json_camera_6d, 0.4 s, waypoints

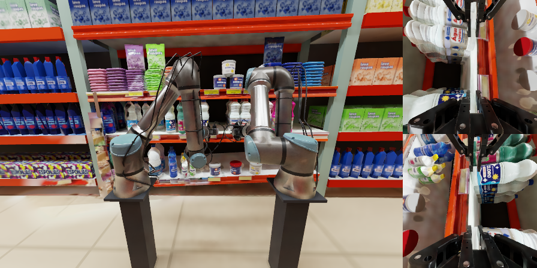R 228 -17 1061, -31 -1 95, -3 -100 -2, 16. L 60 -16 1058, 27 -3 96, 2 100 3, 15. Camera 277, -2 -97 -25
{"right": {"position": [0.228, -0.017, 1.061], "rotation": [-0.949, 0.034, -0.312, -0.030, -0.999, -0.020], "gripper": 0.016}, "left": {"position": [0.060, -0.016, 1.058], "rotation": [0.962, -0.015, -0.273, 0.023, 0.999, 0.026], "gripper": 0.015}}

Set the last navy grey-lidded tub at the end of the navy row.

{"right": {"position": [0.205, 0.144, 1.110], "rotation": [-0.951, 0.019, -0.308, -0.011, -1.000, -0.027], "gripper": 0.015}, "left": {"position": [0.046, 0.142, 1.119], "rotation": [0.963, 0.004, -0.268, 0.005, 0.999, 0.034], "gripper": 0.015}}
